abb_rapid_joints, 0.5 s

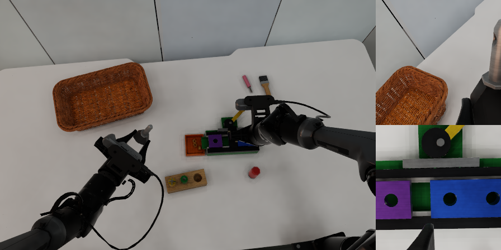R joints 20 110 -52 -13 28 42, 317 -182 101, 21 -2 -98, -9 -100 0, 98. L joints -33 95 -19 9 -46 17, 322 119 192, 76 -53 -38, -64 -69 -33, 33. Camera 76 34 846, 38 -6 -92, -14 -99 0
T_ROB_R: MoveAbsJ [19.8,110.2,-51.6,-12.7,28.4,41.8], vmax, fine, tool0;
T_ROB_R: g_MoveTo 98.4;
T_ROB_L: MoveAbsJ [-32.6,95.3,-19.4,9.5,-46.4,17.2], vmax, fine, tool0;
T_ROB_L: g_MoveTo 33.5;

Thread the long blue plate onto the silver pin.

T_ROB_R: g_MoveTo 99.4;
T_ROB_L: MoveAbsJ [-32.3,94.6,-19.9,9.2,-47.9,16.9], vmax, fine, tool0;
T_ROB_L: g_MoveTo 0.0;
